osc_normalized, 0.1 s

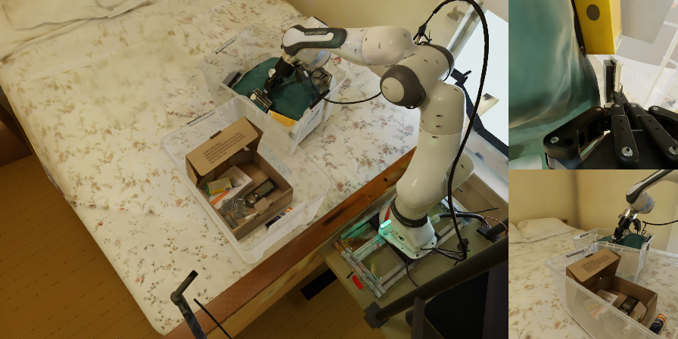R 667 160 172, 9 60 -79, -31 77 55, 3. Camera -135 754 1262, 42 -29 -86, -56 -83 0

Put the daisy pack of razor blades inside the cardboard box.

[-0.005, -0.041, 0.054, 0.000, 0.000, 0.000, 1.00]
